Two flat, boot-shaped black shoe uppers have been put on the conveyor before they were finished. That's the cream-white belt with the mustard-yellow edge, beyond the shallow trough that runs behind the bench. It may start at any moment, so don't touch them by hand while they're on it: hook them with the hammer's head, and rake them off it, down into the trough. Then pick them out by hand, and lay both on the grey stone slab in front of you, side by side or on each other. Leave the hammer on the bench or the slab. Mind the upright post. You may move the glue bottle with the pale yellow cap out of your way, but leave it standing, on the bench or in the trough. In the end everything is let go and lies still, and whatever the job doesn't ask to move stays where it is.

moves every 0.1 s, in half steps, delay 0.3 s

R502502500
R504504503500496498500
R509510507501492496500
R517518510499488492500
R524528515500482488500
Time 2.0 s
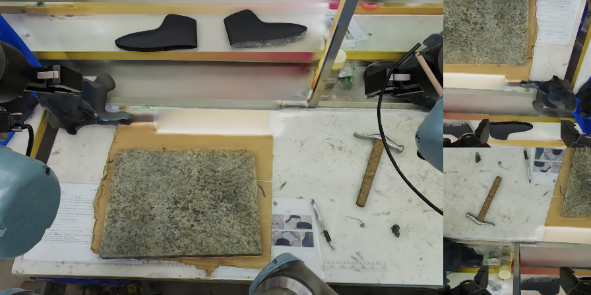C559 R576608341499587549400500497088 L433605340502586551400502499087

R530538520498476484500
R537546523499470480500
R543556528499464476500
R546564530497460473500
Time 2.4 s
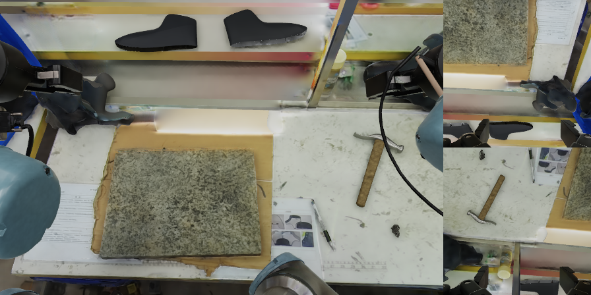C559 R578610342499587549400503492088 L433605340502586551400502499087

R550572531498454469500
R554580531498450467500
R556586532497446465500
R557592530497442461500
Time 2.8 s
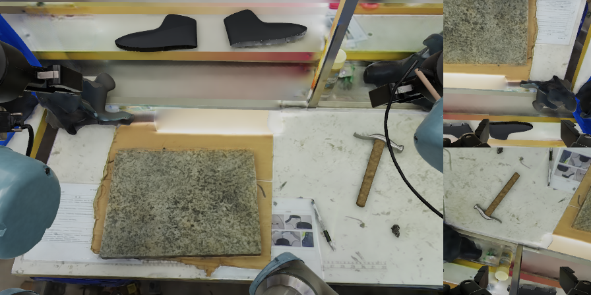C559 R582616345501588548403513478088 L433605340502586551400502499087

R557598530495438459500
R557604528495436459500
R555610523494432457500
R554614521494430455500
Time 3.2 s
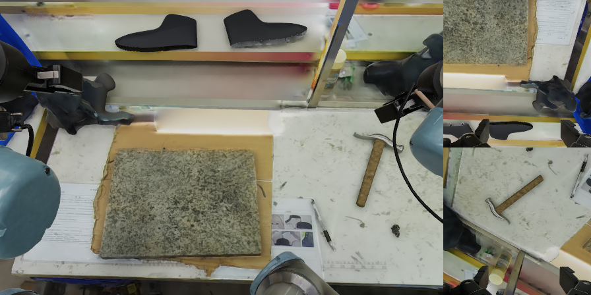C559 R589626349503588548413526458088 L433605340502586551400502499087

R550618517492428455500
R547620512492426453500
R543622508490426452500
R540624503490424452500
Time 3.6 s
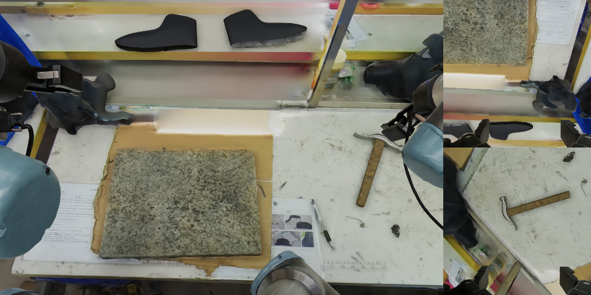C559 R596638352505588547434538435088 L433605340502586551400502499087

R536624499488424452500
R531622494488422452500
R526620489486422454500
R520618485486424454500
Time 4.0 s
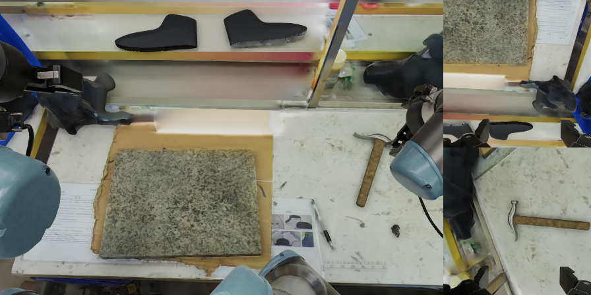C559 R601653354509589546466546418088 L433605340502586551400502499087

R517614480486424454500
R511610477486426456500
R507604475486426456500
R504598472485428458500
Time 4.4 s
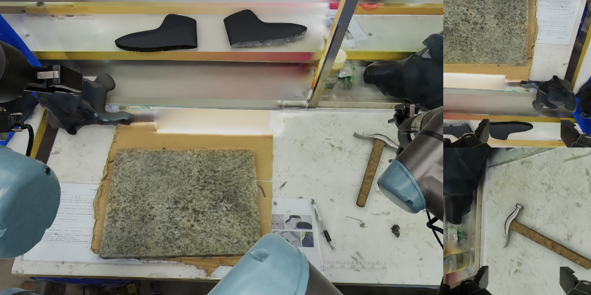C559 R604667353511589544503544410088 L433605340502586551400502499087

R500592470485430460500
R496588467485434462500
R494582467485436462500
R492574467487440464500
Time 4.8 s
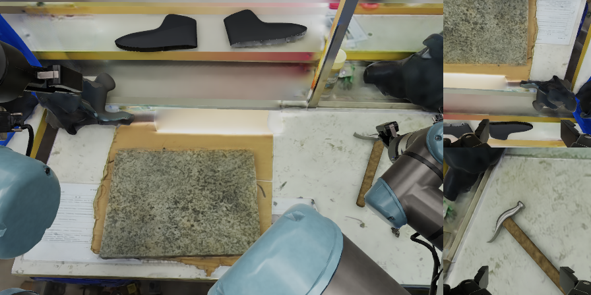C559 R605681349515589543542534416088 L433605340502586551400502499087

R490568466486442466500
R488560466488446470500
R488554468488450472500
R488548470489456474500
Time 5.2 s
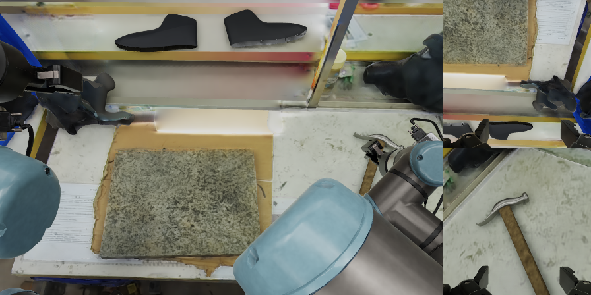C559 R605691346517589542567521428088 L433605340502586551400502499087

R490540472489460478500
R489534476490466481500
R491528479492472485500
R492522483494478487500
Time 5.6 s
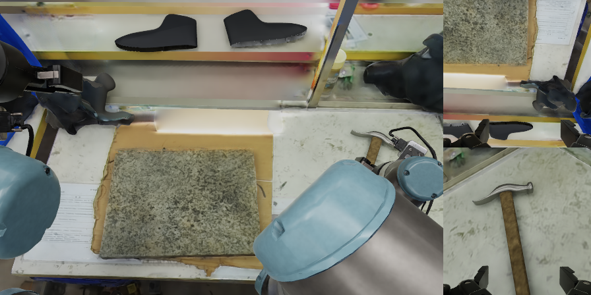C559 R603697342519589541580510441088 L433605340502586551400502499087

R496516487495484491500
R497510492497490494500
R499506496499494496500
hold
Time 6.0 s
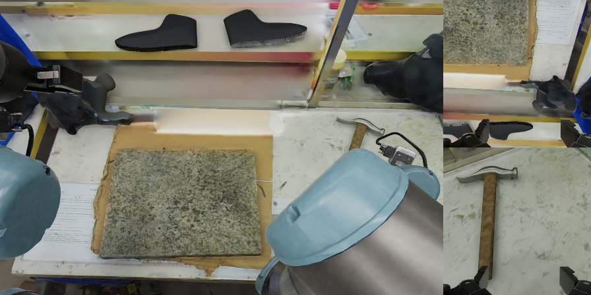C559 R602700340520589541588502452088 L433605340502586551400502499087

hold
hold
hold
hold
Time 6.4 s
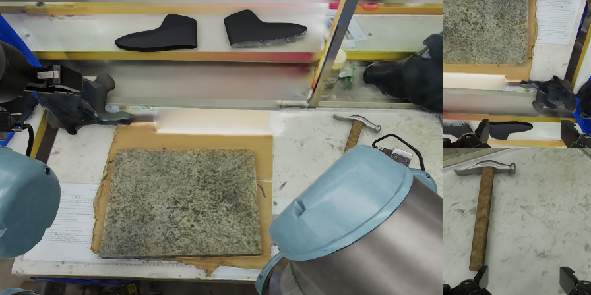C559 R602701339521589541589500455088 L433605340502586551400502499087

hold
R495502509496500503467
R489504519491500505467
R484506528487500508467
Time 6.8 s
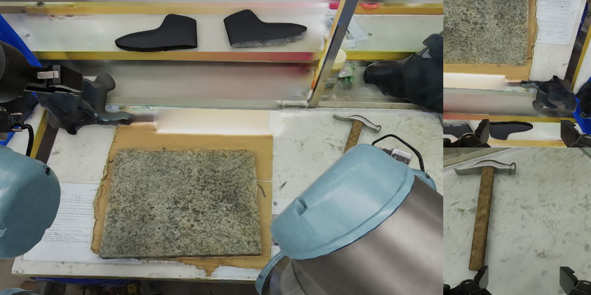C559 R602701339521589541589500455088 L433605340502586551400502499087

R481506534483500508490
R479506538483500510479
R479508540481500510495
R479508540481500510500
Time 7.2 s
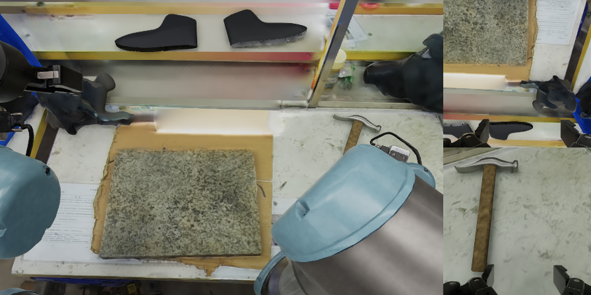C559 R601702341519591537589500455060 L433605340502586551400502499087

R479508540481500510500
R479508540483498510500
R479508540483498510500
R479506540483498510500
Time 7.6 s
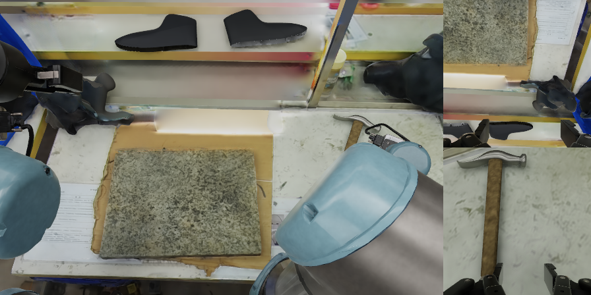C559 R598703345515594531589500455055 L433605340502586551400502499087

R479506540481498510500
R479506540481500508500
R477508539481500508500
R479508540481500508500
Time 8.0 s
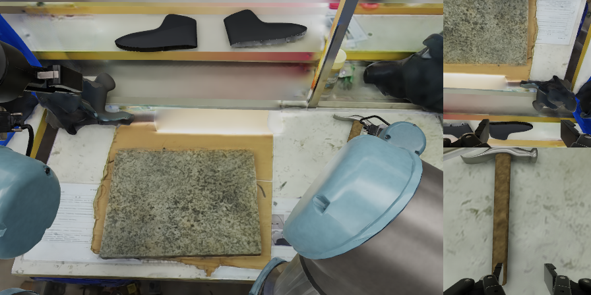C559 R595704350511597523590500456055 L433605340502586551400502499087

R479510540483500510500
R481518536485500508500
R484524530487500506500
R491530523491500505500
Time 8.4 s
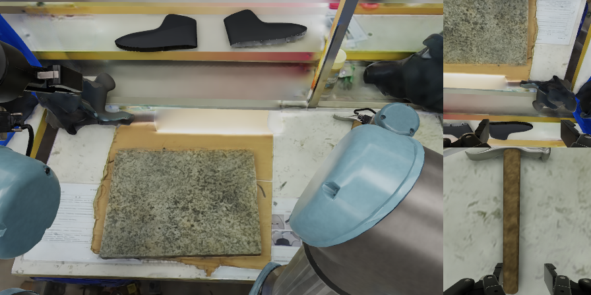C559 R593705355508599515590500456055 L433605340502586551400502499087

R494532515494500503500
R499528510
R499526508
R501524506
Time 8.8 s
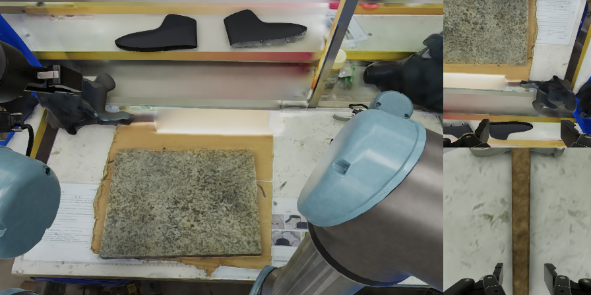C559 R591708358505599510590500456055 L433605340502586551400502499087

R501520504
R501514504500500500460
R500508502500500500460
R500506500500500500460
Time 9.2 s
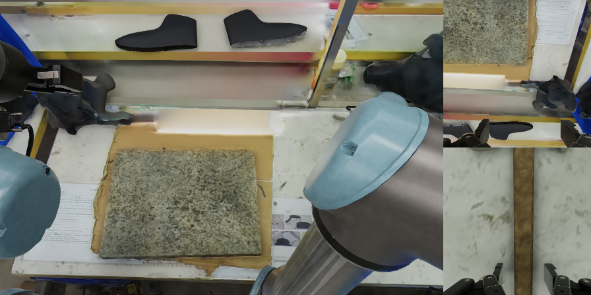C559 R591711359504600509590500457055 L433605340502586551400502499087

hold
R500502500500500500460
R500500500500500500474
R500500500500500500476
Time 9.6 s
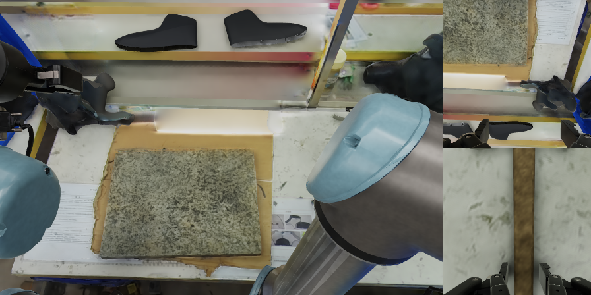C559 R591712359504599509590500457034 L433605340502586551400502499087

R500500500500500500476
R500492500513500494476
R500482502526500487490
R502470502535498476490
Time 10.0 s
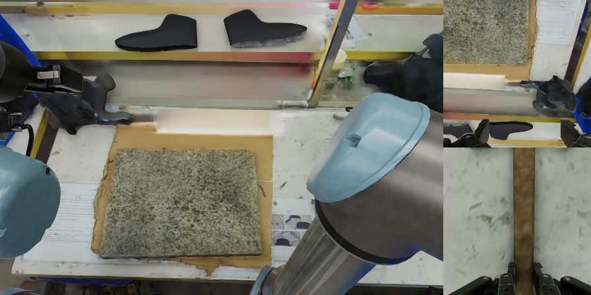C559 R591712359505599509590500457025 L433605340502586551400502499087

R503460504541496467490
R505454507541496461490
R503454506540494459490
R501464504529496467490
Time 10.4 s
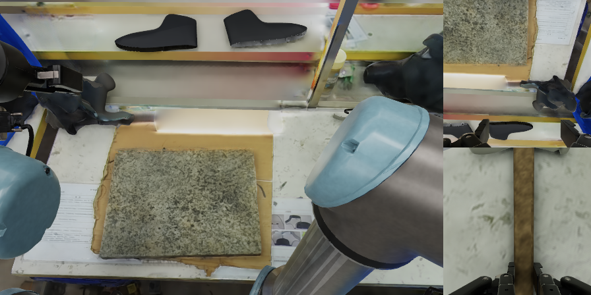C559 R591711359511598519590499457025 L433605340502586551400502499087

R501472504519498478490
R500484502512498487490
R500490502505500495490
R500494502
